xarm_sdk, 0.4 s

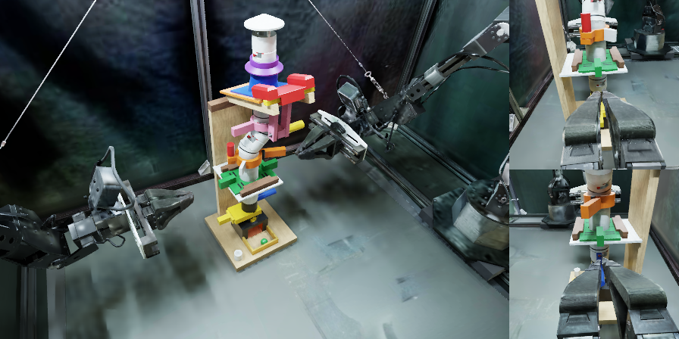R 232 -133 179, -13 99 0, 99 13 0, 0. L 209 114 178, 10 -99 1, -99 -10 -1, 0. Camera -225 189 633, 67 -32 -67, -42 -91 1
right.set_servo_cartesian([232.0, -133.1, 178.8, -149.8, -89.7, 67.3])
right.set_gripper_position(0)
left.set_servo_cartesian([208.6, 114.2, 178.4, -47.6, -89.5, 143.5])
left.set_gripper_position(0)

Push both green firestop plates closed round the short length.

right.set_servo_cartesian([236.2, -139.6, 179.8, -188.4, -89.8, 104.9])
left.set_servo_cartesian([209.8, 118.2, 179.7, 7.5, -89.6, 89.1])
